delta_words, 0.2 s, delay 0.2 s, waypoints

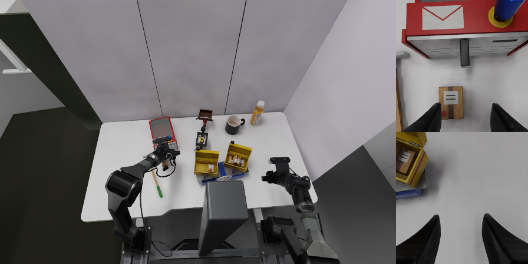R 343 895 356, -4 86 52, 100 1 8, 40. L -168 984 492, -9 91 39, 97 0 23, 46. Camera 1072, 0 84 55, 100 0 0

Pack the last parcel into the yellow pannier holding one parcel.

R near 1 tipaway 0 close 1 L left 17 down 19 near 4 ccw 1 open 1
